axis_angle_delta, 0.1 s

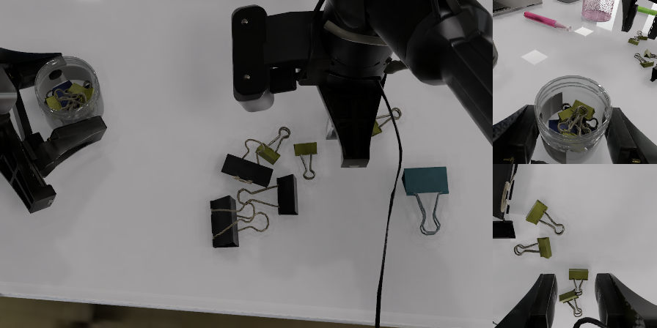R 363 -98 34, -2 -1 -100, 100 8 -2, 30. L 353 126 28, 50 -76 -41, -83 -56 2, 49. Camera 10 1 853, 34 -3 -94, 5 -100 5

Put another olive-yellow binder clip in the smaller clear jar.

right position: 0.2 -0.1 -2.0; rotation: 0.46 -0.89 -0.02 0.9; gripper: 3.1
left position: 0.0 0.0 0.0; gripper: 4.4
